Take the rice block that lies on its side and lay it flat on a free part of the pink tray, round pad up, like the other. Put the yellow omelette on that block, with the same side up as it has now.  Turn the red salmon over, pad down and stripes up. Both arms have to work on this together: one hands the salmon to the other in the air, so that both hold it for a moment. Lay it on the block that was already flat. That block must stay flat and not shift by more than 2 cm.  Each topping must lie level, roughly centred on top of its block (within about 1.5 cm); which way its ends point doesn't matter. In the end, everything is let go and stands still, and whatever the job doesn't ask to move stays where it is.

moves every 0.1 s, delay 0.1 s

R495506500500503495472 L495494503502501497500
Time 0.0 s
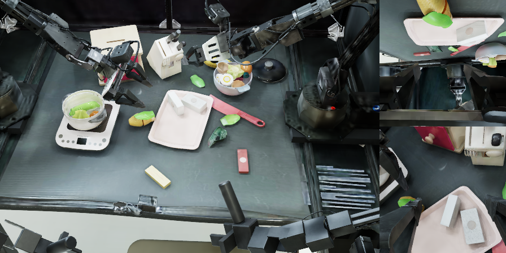C548 R497702495428556540564533569069 L469718475582555485521496598069

R490511500500505490472 L490489506504501494500
R481515499498509484483 L485477509506502489500
R476517498495512480500 L481469513507501486500
R476519498491513478500 L480466515508500485500
R478519497488513478500 L479468515509500485500
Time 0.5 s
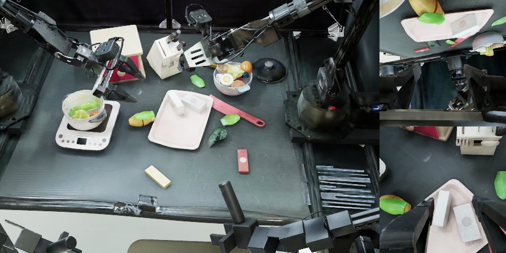C548 R491711496451574545578515560042 L462711478588546487523483596069

R481519497485512479500 L479470513509499485500
R484519499483511480500 L480470513509498485500
R487518500480509482500 L480472513510498486500
R489518500478508483500 L481473513510497486500
R491516500476507485500 L481474513510497487500
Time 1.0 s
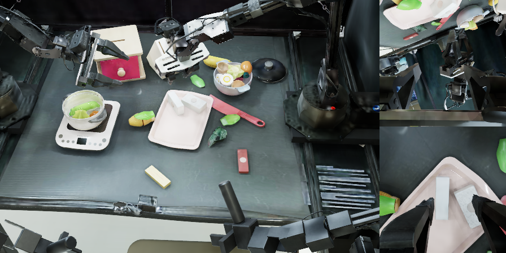C548 R486723495486595528588498548042 L453699484596528494517462591069

R492515499476506487500 L481475512510497487500
R493509498480505492500 L484479509508497489500
R494504499484503495500 L488485507506498492500
R494498500491502499500 L494491503503499496500
R494493500496502502500 L498496500
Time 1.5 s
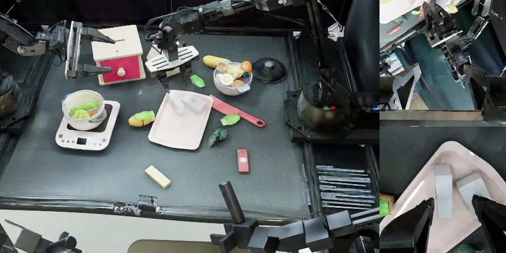C548 R486731494505600501590495544042 L446692488599515500508450586069

R494491500499501503500
R494490501500500503500
R494490501500500503500 L501499498
R494491501500500503500 L501499498
R495492501 L501499498
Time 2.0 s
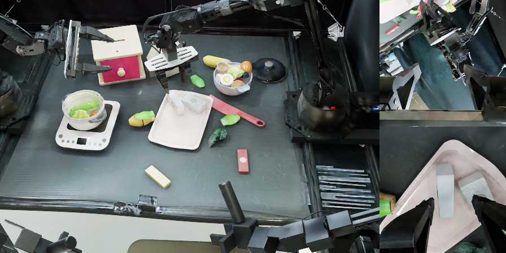C548 R485731494504600500590496544042 L446691488599515500507450586069

R497493501
R498495501
R498495500
R499496501
R499497501
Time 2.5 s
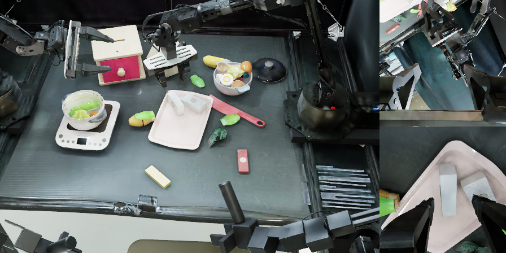C548 R485729494503600500590497544042 L446691488599514500508450586069

R500499500
hold
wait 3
R499510501
R497520501
R499525500
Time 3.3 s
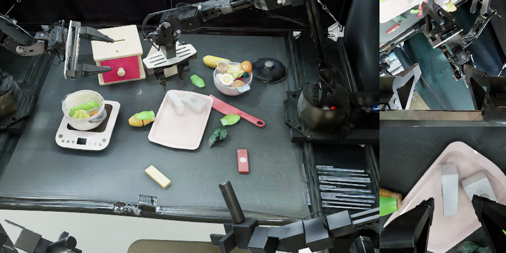C548 R483729494500600501590500544042 L446691488599515500508450586069

R503528499
R505524499
R506520499
R506516499
R506513499499500497500
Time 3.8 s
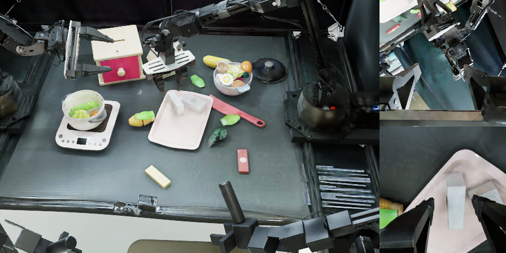C548 R482735494499600501590500544042 L446691488599515500508450586069

R506511499
R506510499
R506510499
R506510499
R505508499
R502505500
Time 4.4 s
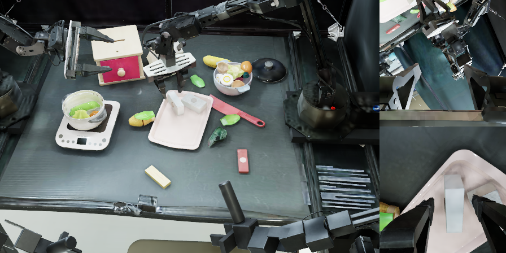C548 R484737494501600500590499544042 L446691488599515500508450586069

R501503499
hold
hold
hold
hold
R499499500500500500468
